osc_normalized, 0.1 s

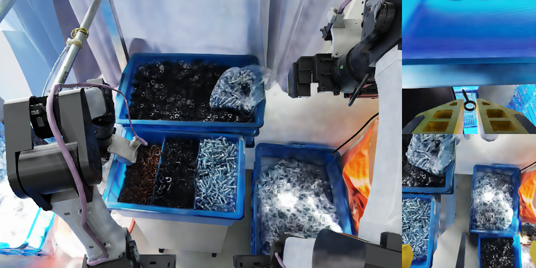R 272 -219 324, 48 -2 -88, 0 -100 2, 94. L 282 291 31, -5 33 -94, -100 3 6, 10. Camera -87 9 710, 55 0 -83, 0 -100 0

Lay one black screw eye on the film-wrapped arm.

[0.000, 0.000, 0.000, 0.000, 0.000, 0.000, -1.00, 0.002, 0.002, -0.030, -0.021, -0.003, 0.001, 0.90]
